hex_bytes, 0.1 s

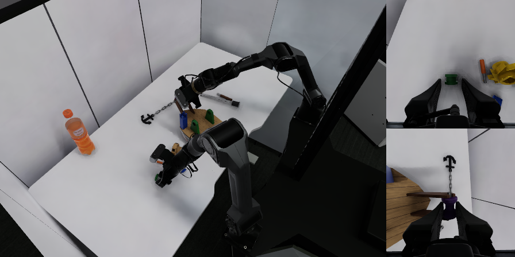R -54 810 814, -52 78 34, -52 -61 60, 24. L -123 914 487, -55 83 -3, 35 26 90, 45. Camera 937, 0 78 62, 100 0 0

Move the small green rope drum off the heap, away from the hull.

800800800800800800DD37F37F87818067D284A87B
